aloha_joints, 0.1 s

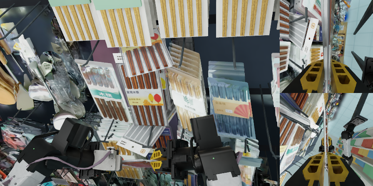R joints 16 51 59 -57 -53 109, 156 -45 1090, 15 88 -45, -90 -6 -42, 3. L joints -29 50 62 -68 8 61, 173 110 1032, 42 -38 -82, -90 -6 -43, 9. Camera -248 -204 1743, 69 26 -67, 19 -96 -18
[-0.499, 0.865, 1.078, -1.194, 0.143, 1.058, 0.09, 0.287, 0.887, 1.038, -1.002, -0.917, 1.910, 0.03]

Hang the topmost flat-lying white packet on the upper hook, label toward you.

[-0.505, 0.867, 1.069, -1.187, 0.134, 1.058, 0.01, 0.291, 0.881, 1.039, -0.997, -0.910, 1.927, 0.39]
